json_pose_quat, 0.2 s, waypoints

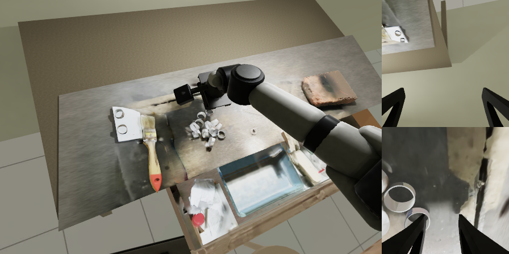R 564 -211 20, 11 -9 -99, 99 10 10, 35. L 282 244 336, 58 2 -82, 1 100 3, 89. Camera 248 45 579, 38 -29 -88, -22 -95 22
{"right": {"position": [0.564, -0.211, 0.020], "rotation": [0.071, 0.670, 0.739, 0.001], "gripper": 0.035}, "left": {"position": [0.282, 0.244, 0.336], "rotation": [0.303, 0.009, 0.953, 0.011], "gripper": 0.089}}

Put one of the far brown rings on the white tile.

{"right": {"position": [0.565, -0.208, 0.024], "rotation": [0.063, 0.670, 0.740, 0.001]}, "left": {"position": [0.281, 0.243, 0.335], "rotation": [0.303, 0.008, 0.953, 0.010]}}
